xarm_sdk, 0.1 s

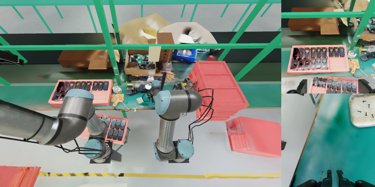R 494 -146 29, 0 0 -100, 94 34 0, 12. L 270 525 785, 49 0 -87, -1 -100 -1, 88. Camera -101 -16 1126, 53 0 -85, -1 -100 -1
right.set_servo_cartesian([493.7, -145.5, 28.6, -180.0, 0.0, 109.8])
right.set_gripper_position(114)
left.set_servo_cartesian([270.3, 524.6, 784.7, -179.3, -29.6, -0.9])
left.set_gripper_position(850)

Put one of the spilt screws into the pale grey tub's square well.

right.set_servo_cartesian([478.0, -147.2, 21.8, -179.9, 0.0, 109.8])
right.set_gripper_position(116)
